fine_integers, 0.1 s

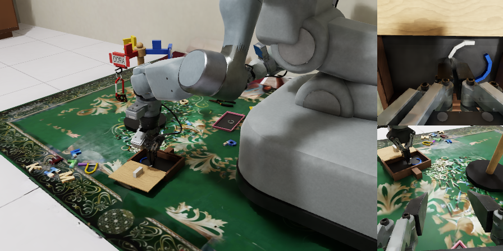R 269 -57 156, 50 75 -44, 85 -52 8, 52. L 314 260 15, 0 0 -100, 99 13 0, 4. Camera -365 993 696, 51 -71 -48, -81 -58 -1
26923,-5678,15576,-20116,-11951,-13146,5198,31438,25956,1460,20724,23533,-17,362

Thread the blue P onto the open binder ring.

24411,-5715,13832,-19937,-12893,-12094,5248,31425,25958,1461,20731,23531,11,0
